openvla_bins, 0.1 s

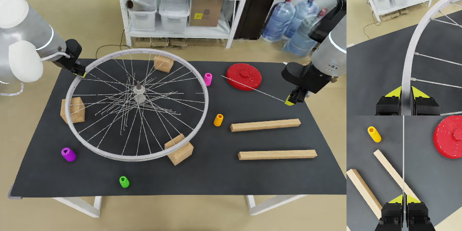R 419 -48 716, -8 51 86, 53 -71 47, 4. L -404 -180 877, 9 27 96, 93 33 -18, 14. Camera 722, 4 -56 -83

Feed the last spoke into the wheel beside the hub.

121 121 133 128 119 115 0 128 128 128 128 128 128 0
